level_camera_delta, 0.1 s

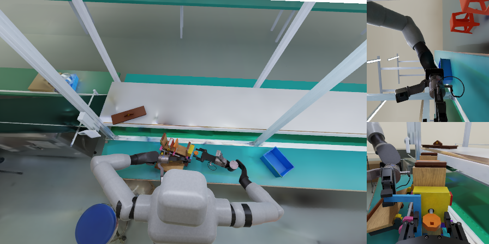R 111 1050 336, -93 1 36, 36 0 93, 45. L 53 1022 273, 100 -3 -8, 3 100 -1, 12. Camera 1196, 1 87 49, 100 -2 0

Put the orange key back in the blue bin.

R500500500500500500497 L500500500500500500488
